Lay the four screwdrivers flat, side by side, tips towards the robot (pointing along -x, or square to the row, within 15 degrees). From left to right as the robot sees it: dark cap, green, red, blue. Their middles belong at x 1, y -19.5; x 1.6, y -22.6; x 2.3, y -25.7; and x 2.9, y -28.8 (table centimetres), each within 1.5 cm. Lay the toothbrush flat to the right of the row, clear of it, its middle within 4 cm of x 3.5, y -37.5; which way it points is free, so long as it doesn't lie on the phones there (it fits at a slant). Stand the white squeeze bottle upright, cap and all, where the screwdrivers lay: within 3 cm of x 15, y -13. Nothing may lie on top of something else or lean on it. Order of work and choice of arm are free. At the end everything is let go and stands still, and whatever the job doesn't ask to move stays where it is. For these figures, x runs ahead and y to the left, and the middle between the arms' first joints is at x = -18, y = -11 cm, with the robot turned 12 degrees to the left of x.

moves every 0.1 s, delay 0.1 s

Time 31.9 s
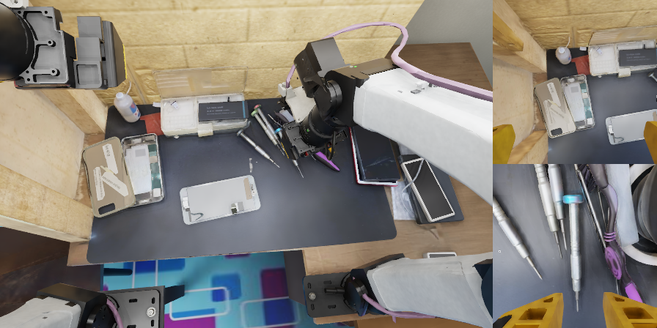C569 R530631305493599515592501539028 L447563300496587548600501507095

R498513496497499499500
R499513496497499499500
R499511494
R500508494
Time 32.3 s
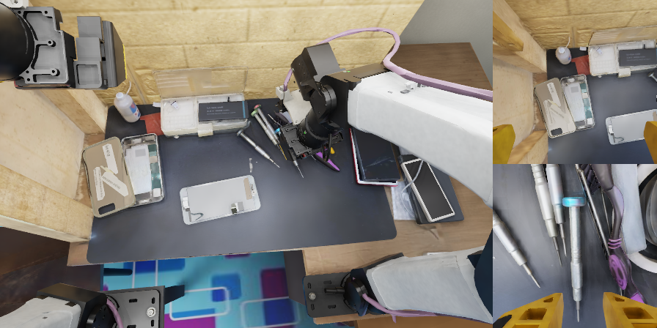C569 R530634306493599515592501539028 L447563300496587548600501507095

R500506494
R500505494
R500505493497500498500
R500505493497500498500
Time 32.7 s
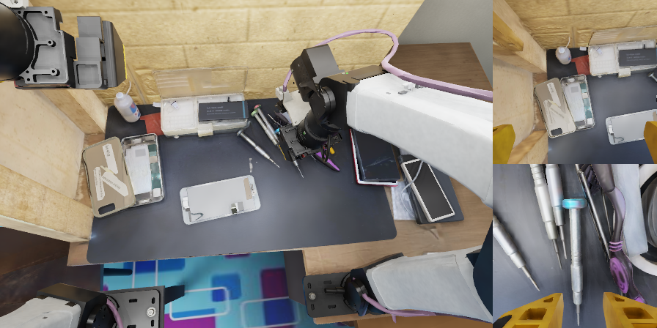C569 R529634306492599515592501540028 L447563300496587548600501507094

R501505493497500499500
R502503495
R502501496
R501500498
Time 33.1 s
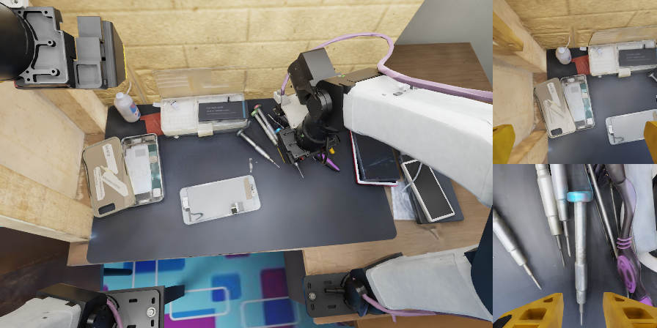C569 R529635305493599513592501540028 L447563300496587548600501507094

hold
R501507494
R501514489
R501519489
R499518496
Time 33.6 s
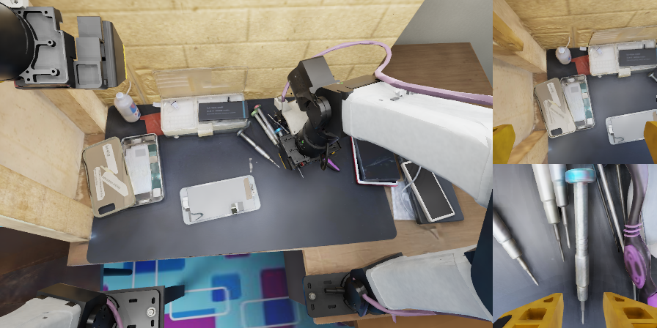C569 R531639299495599509592502539028 L447563300496587548600501507094

R497512505504500501500
R496510508505499501500
R496507509504499501500
R496508509504499501500
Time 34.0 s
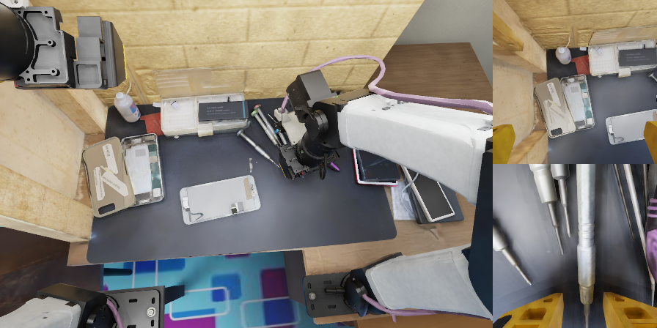C569 R531642299495599509592501539028 L447563300496587548600501507094

R496507510504499501500
R495507511504499501500
R495507511504499501495
R495507511504499501495
R495507511504500502494
R495507511504499502494
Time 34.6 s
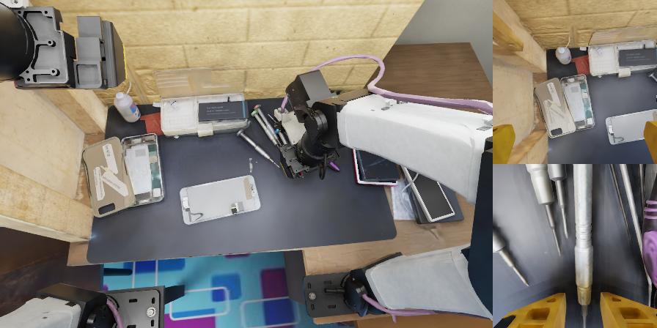C569 R531642299496599510592500539023 L447563300496587548600501507094

R495507510503499502494
R496507508503499502494
R496507507502500501494
R497507506502500501494
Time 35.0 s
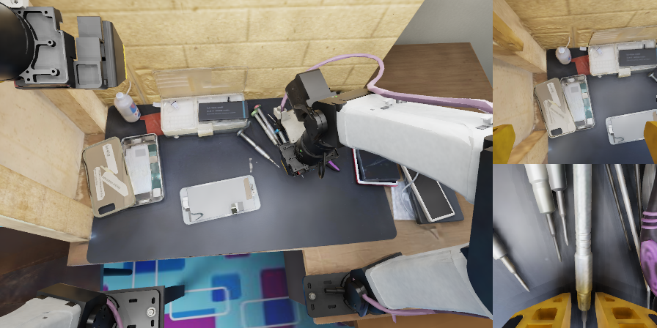C569 R531642300495599511592500539015 L447563300496587548600501507094

R497507505502500501495
R497504504502499501495
R497504503501499501495
R498505502501499501495
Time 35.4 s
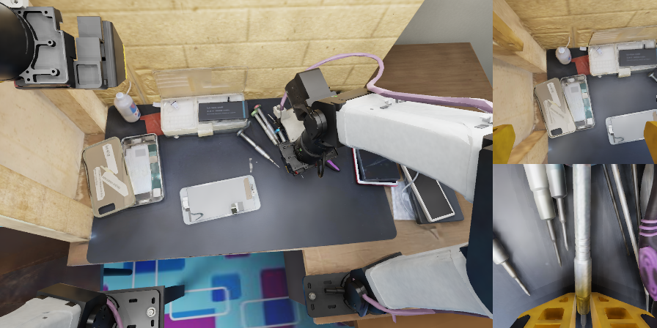C569 R530642301495599512592500539010 L447563300496587549600501507094

R498504502501499501495
R499505502501500501495
R499495502501500501507
R499485502
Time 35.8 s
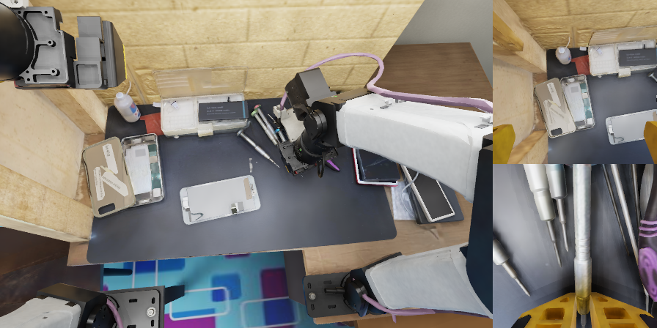C569 R530642301495599512592500539009 L447563300496587549600501507094

R500471499
R501457497
R500459499
R499469500503499501500
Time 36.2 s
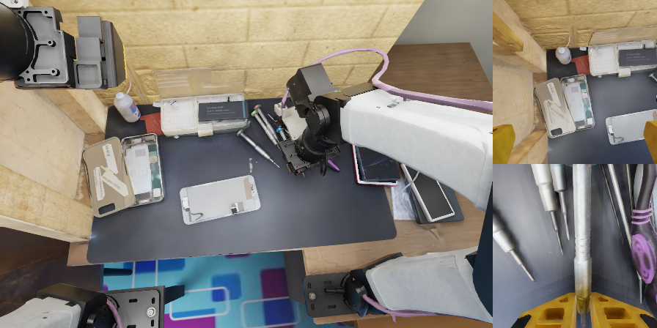C569 R530635301495599513592500539010 L447563300496587549600501507094

R500483499
R500489498
R499489501
R498489503
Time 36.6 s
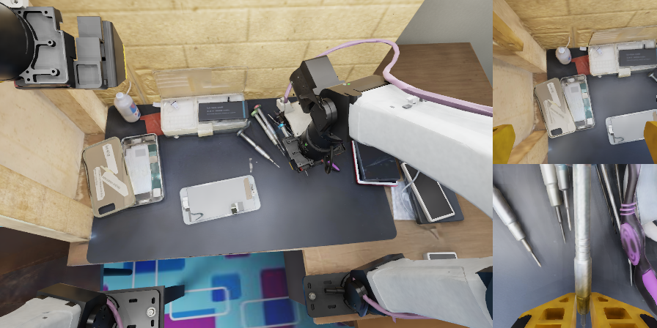C569 R531634299495599511592500539010 L447563301496587549600501507094

R498489504
R498490504503500502500
R499494503
R499498501
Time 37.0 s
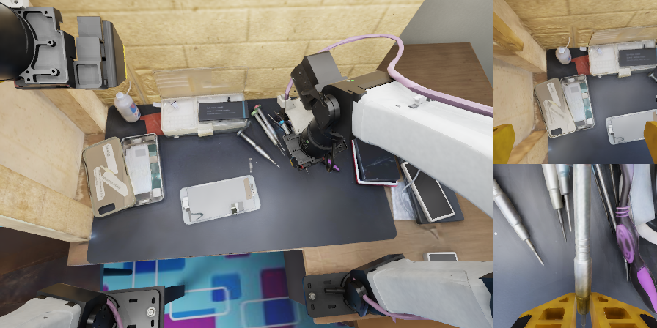C569 R531631300494599514592500539010 L447563301496587549600501507094

hold
hold
hold
R507500488499505500490
R515500475499510500491
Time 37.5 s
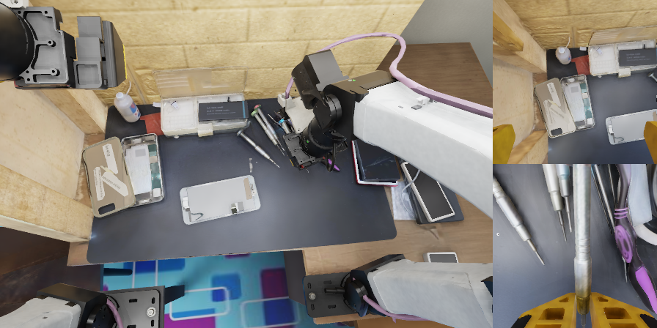C569 R531631300494599514592500539009 L447563301496587549600501507094

R522500463499515500491
R527502455498518499491
R528504458497519499491
R528506458497519498491
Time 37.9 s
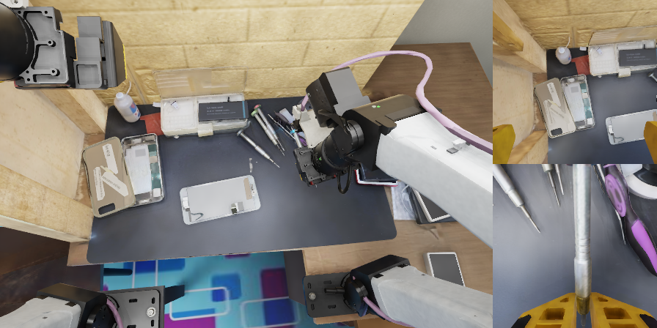C569 R536629289494598517596501527009 L447563301496587549600501507094

R529506457496520498491
R528507459496519498491
R526513462496519498491
R523519466495517497491
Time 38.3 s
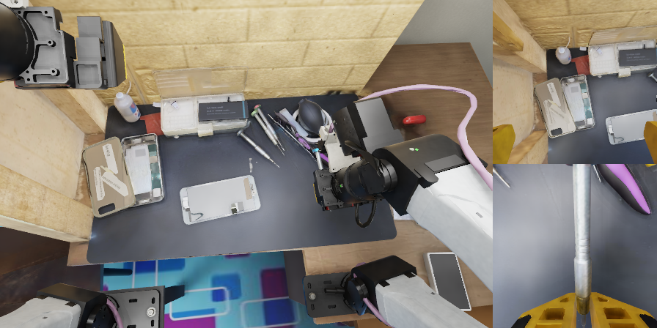C569 R542629278495598518599503510009 L447563301496587549600501507094

R517519474495512497491
R513521483496508497491
R510521490498505497491
R508522493499504497491
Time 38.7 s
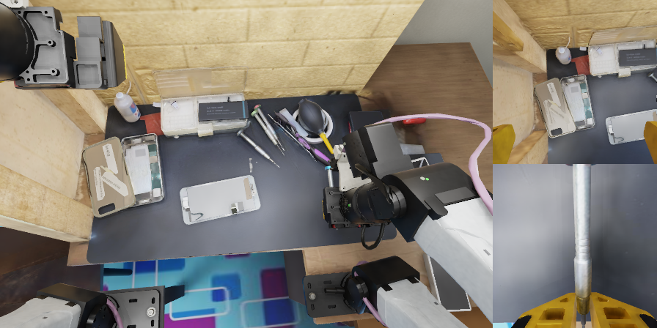C569 R546634271497599514600502502009 L447563301496587549600501507094

R506519497500503498491
R505516501501503498491
R505515502501503498491
R505516501500503498491
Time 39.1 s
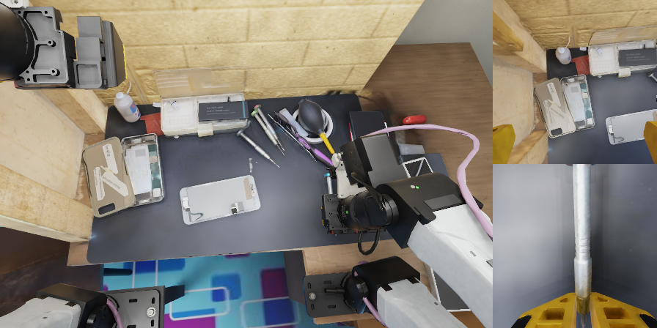C569 R546638271497599514600502502009 L447563301496587549600501507094

R505516500500503498491
R505513500500502498491
R504509502500502498514
R504507503500502498509
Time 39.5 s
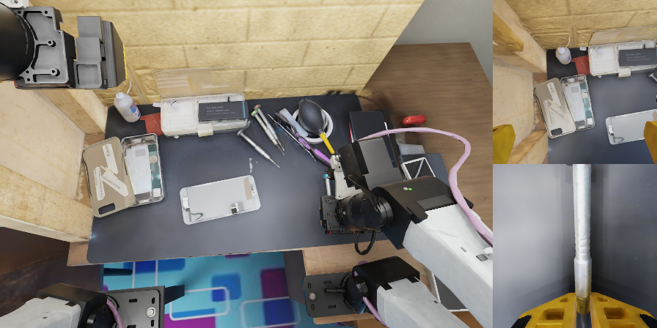C569 R546640271498599514600502501010 L447563301496587549600501507094

R505506502500502498507
R505505501500502498500
R505505500500502498500
R504505499
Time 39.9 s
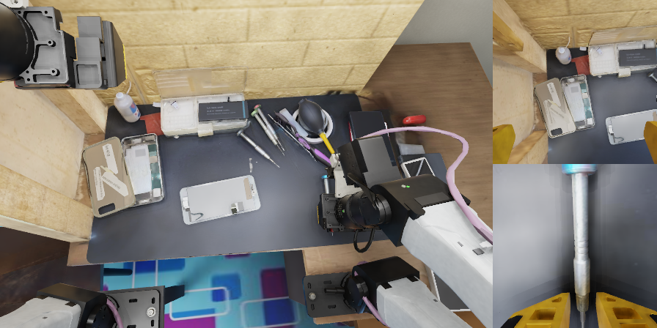C569 R546640272498599515600502501019 L447563301496587549600501507094

R504505499
R504505498
R504505497
R503503498
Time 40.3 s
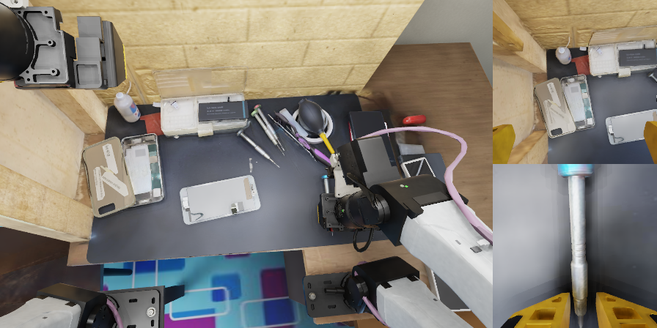C569 R547641272499599514600501500019 L447563301496587549600501507094

R501501499
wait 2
R500485500
R500470500
R492458511500496500500
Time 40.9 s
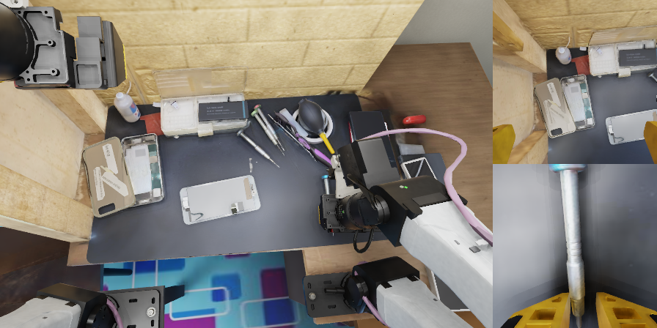C569 R547640271500599514600500500018 L447563301496587549600501507094

R485453521500493500500
R479469527498489500500
R476485528497486499500
R476496528497485499500
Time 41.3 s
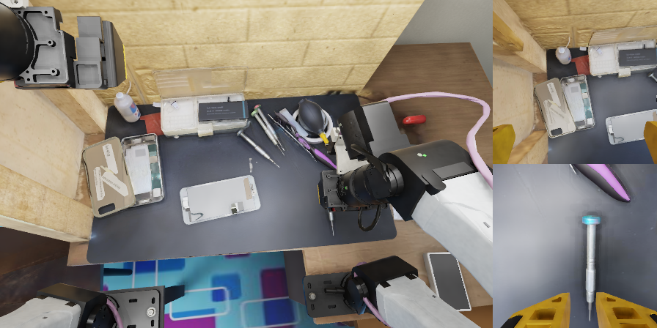C569 R543629281499599514600500507018 L447563301496587549600501507094

R473496533499484500500
R470492542503483502500
R469492544504483503500
R468494543504482503500
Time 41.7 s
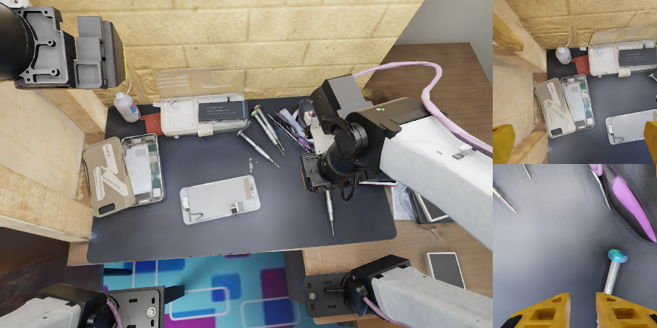C569 R536629291499599511598499521018 L447563301496587549600501507094

R468495541503481503500
R467495540502481503500
R468496538502482503500
R470498533501483503500
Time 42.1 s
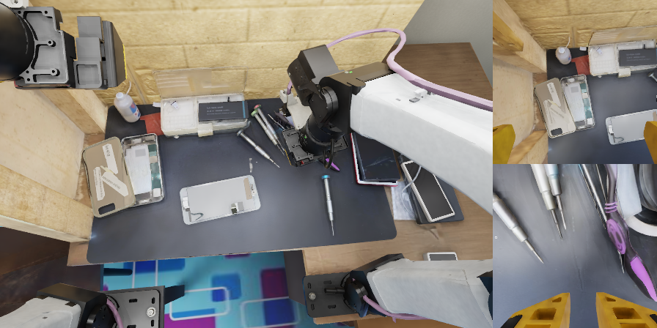C569 R529629304498599512594498535018 L447563301496587549600501507094

R474499527501485503500
R477499521500486503500
R480498516500488503500
R482501512500491504500
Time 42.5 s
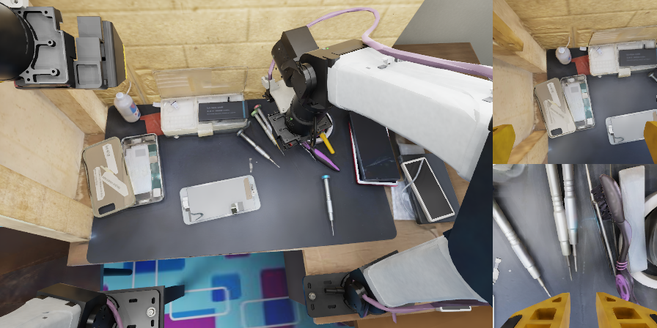C569 R524630311497599512589498545018 L447563301496587549600501507094

R485504507500493504500
R487506505499494503500
R487506505500495503500
R487506505500495503500
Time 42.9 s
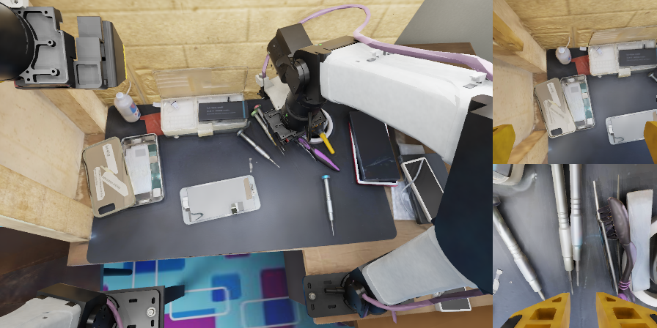C569 R523633313496599511588498548018 L447563301496587549600501507094

R487505506500495503500
R488505505500495503500
R488503503500496503500
R489500503500496504500
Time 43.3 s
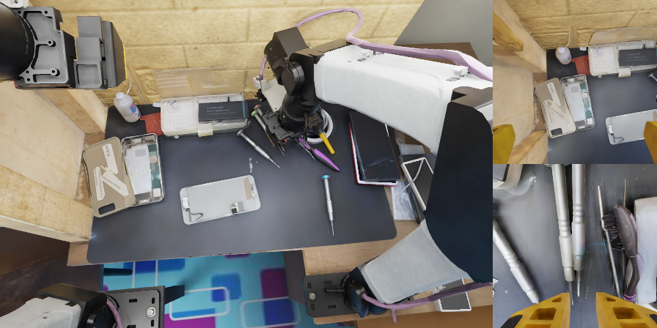C569 R522635314496599512587498549018 L447563301496587549600501507094

R489498502500496503500
R490499501499497503500
R490499500499497503500
R490499501499497503500
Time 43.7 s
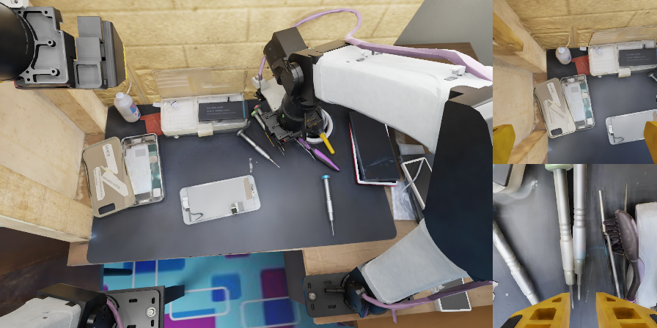C569 R522635314495599512587498550018 L447563301496587549600501507094

R491498501500497503500
R494498501
R497499500
hold
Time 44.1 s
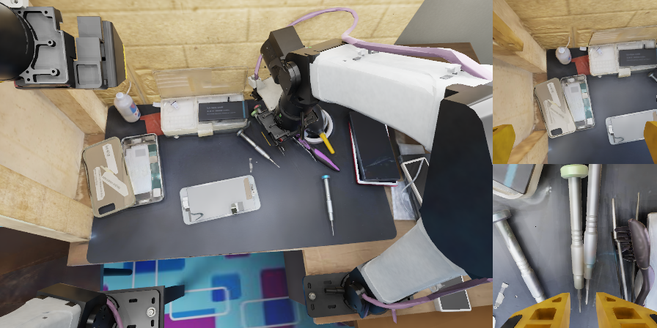C569 R520635314493599511586500552018 L447563301496587549600501507094

hold
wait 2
R508504491
R514509483
R518512476
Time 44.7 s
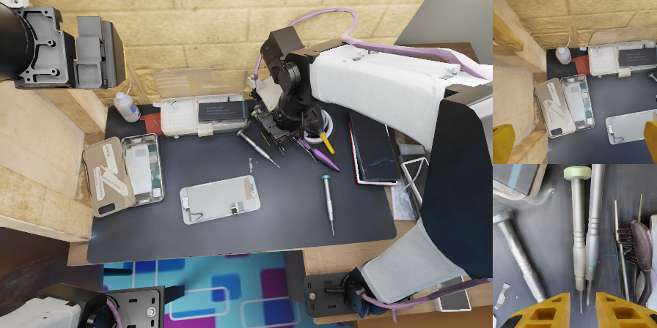C569 R520636313492599512585501552018 L447563301496587549600501507094

R517508477
R513505486
R511505493503501501500
R510507494
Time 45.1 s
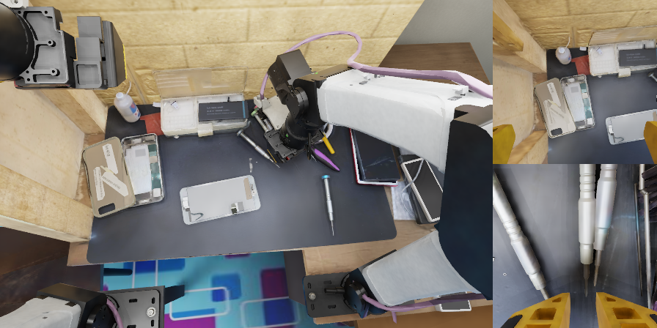C569 R524640306493599510585501553018 L447563301496587549600501507094

R508505496
R506504497
R505504499
R506504498
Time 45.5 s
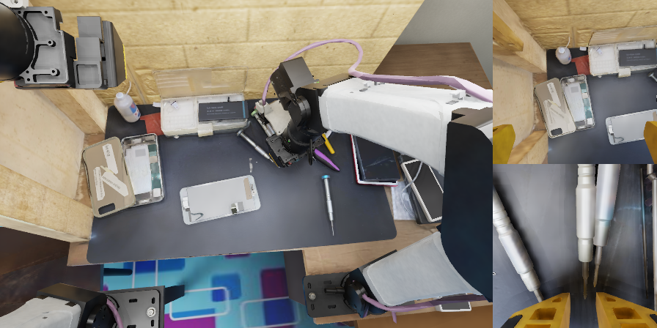C569 R524642306492599511584501554018 L447563301496587549600501507094

R504502498
R501501498
R499501499
hold
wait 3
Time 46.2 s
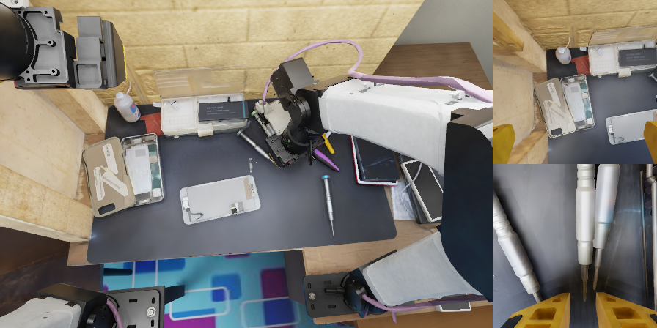C569 R524642306492599511585501553018 L447563301496587549600501507094

R501500500500502500495
R501501500500501500495
R501501499500501500494
R502501498499501500495
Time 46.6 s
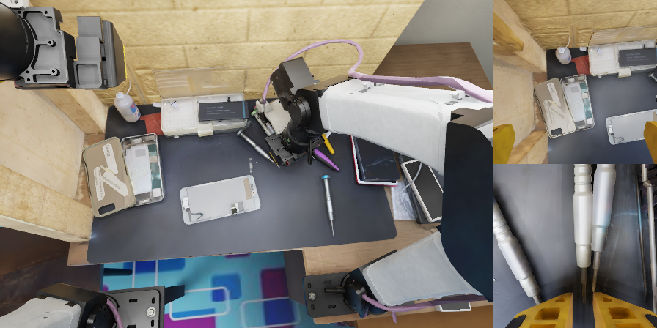C569 R524642306492599512585501552013 L447563301496587549600501507094

R502501497499500499495
R502501497499500499495
R502501497499500499495
R502501497
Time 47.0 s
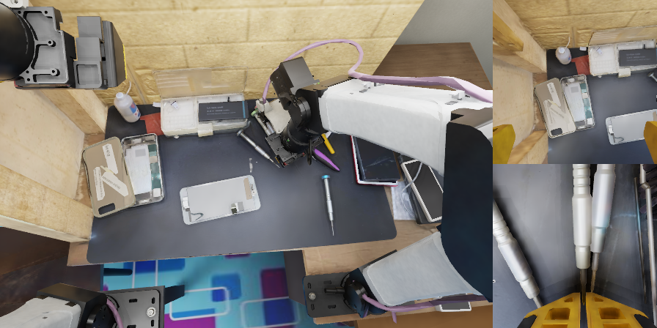C569 R524642307492599512585501552002 L447563301496587549600501507094

R502501497
R502501497
R502501498
R502494498
R502487498
R504473495
R505460493
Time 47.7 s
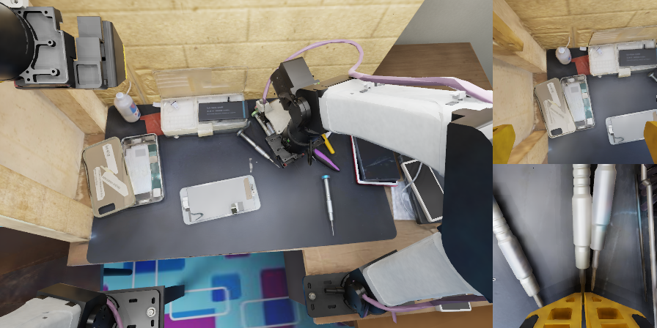C569 R525641305493599510585501552002 L447563301496587549600501507094

R502463498
R500473503503500501500
R501486503
R501492502
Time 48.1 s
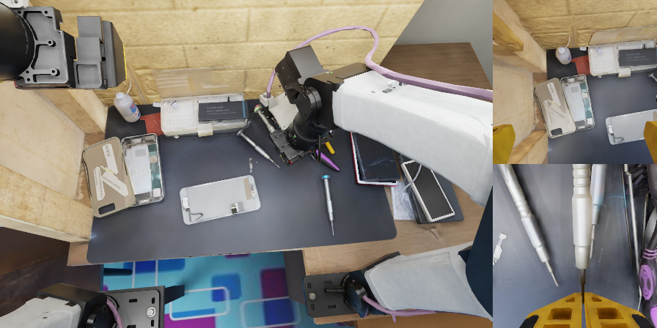C569 R525634303493599510585501552002 L447563301496587549600501507094

R500492504
R499492506
R499492507
R498492507503500501500
